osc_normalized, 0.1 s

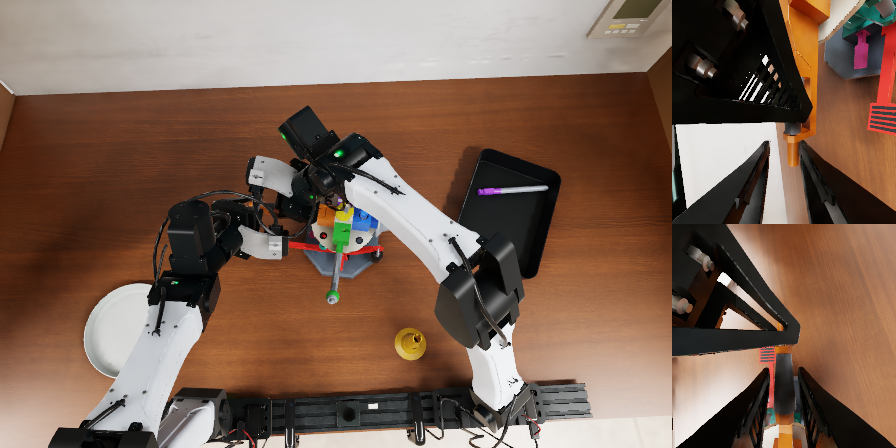R 358 116 168, 5 55 -83, 98 -18 -6, 30. L 360 160 174, 77 -40 -49, -49 10 -86, 31. Camera 30 31 903, 37 -2 -93, -5 -100 0

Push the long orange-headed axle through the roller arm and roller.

[0.000, 0.000, 0.000, 0.000, 0.000, 0.000, 0.36, -0.001, 0.000, 0.003, 0.000, 0.000, 0.000, 0.34]
